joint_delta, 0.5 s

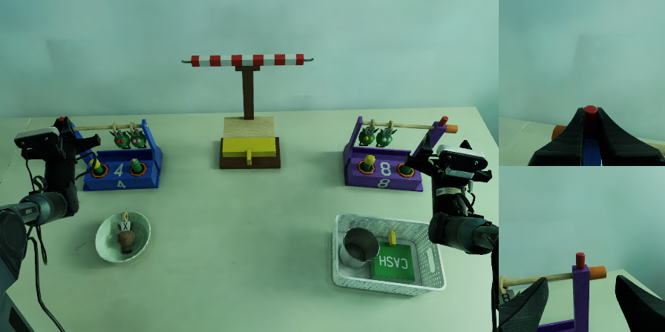R joints -15 111 -42 1 -60 -2, 464 -438 186, 96 -29 -2, -29 -96 1, 71. L joints 15 121 -60 1 -57 -1, 538 439 185, 97 24 2, 24 -97 0, 12. Camera 16 -12 766, 56 1 -83, 0 -100 -2

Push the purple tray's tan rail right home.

R505482522507483501501 L500502504500504501493
